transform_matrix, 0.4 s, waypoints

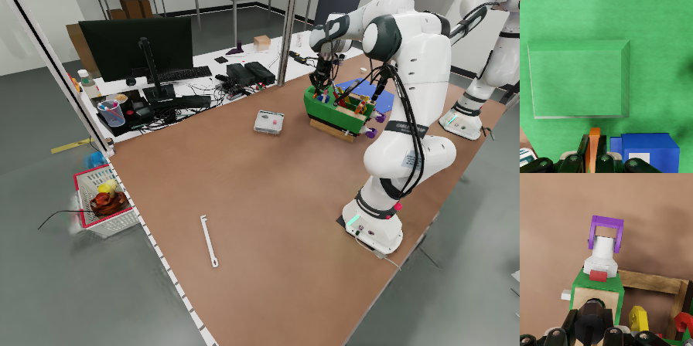R 352 -51 187, 1 0 -100, -39 92 0, 28. L 575 157 175, -2 1 -100, -97 -23 2, 10. Camera -50 1170 752, 47 -48 -74, -66 -75 7
right matrix: -0.920 -0.392 0.010 0.352 -0.392 0.920 0.000 -0.051 -0.009 -0.004 -1.000 0.187; gripper: 0.028
left matrix: 0.230 -0.973 -0.023 0.575 -0.973 -0.230 0.008 0.157 -0.014 0.021 -1.000 0.175; gripper: 0.010

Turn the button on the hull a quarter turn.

right matrix: -0.921 -0.391 -0.002 0.352 -0.391 0.921 -0.003 -0.048 0.003 -0.002 -1.000 0.183; gripper: 0.000
left matrix: 0.504 -0.864 -0.003 0.578 -0.864 -0.504 0.000 0.158 -0.001 0.003 -1.000 0.173; gripper: 0.000
